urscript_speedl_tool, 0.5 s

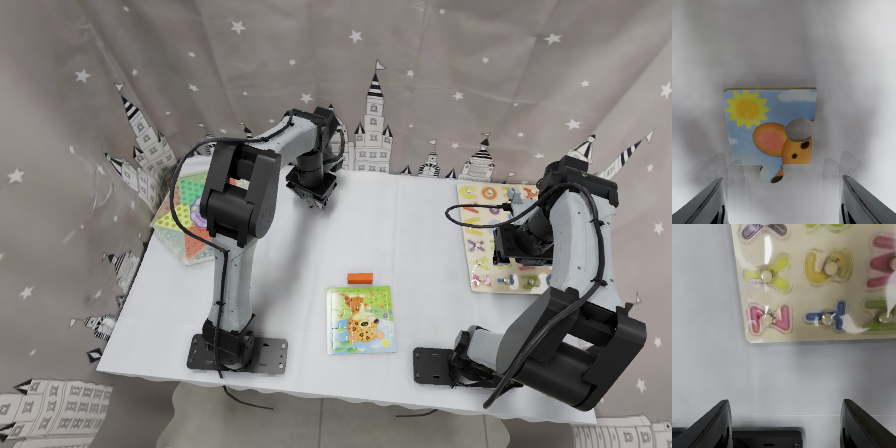R 344 692 289, 0 100 0, 100 0 -6, 54. L -57 799 496, 1 100 -6, 86 -3 -51, 55. Camera 827, 0 88 47, 100 0 0

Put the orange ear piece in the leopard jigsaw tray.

speedl(in_tool([0.000, 0.000, 0.000, 0.00, 0.00, 0.00]), a=5) # right
rq_move(112) # right
speedl(in_tool([0.001, 0.001, -0.001, 0.00, 0.00, 0.00]), a=5) # left
rq_move(112) # left
